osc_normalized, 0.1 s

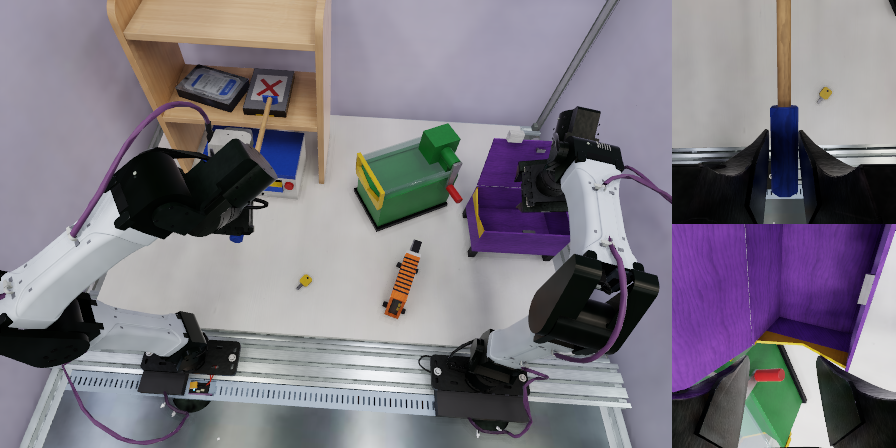R 343 -381 207, 39 -26 -88, -92 -6 -39, 55. L 174 176 318, 68 -1 -74, -2 -100 -1, 21. Camera -180 0 888, 52 2 -85, 6 -100 2

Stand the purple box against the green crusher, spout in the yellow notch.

[-0.033, -0.007, -0.040, -0.035, 0.059, -0.015, -0.23, 0.002, -0.001, -0.002, 0.000, 0.000, 0.000, 1.00]
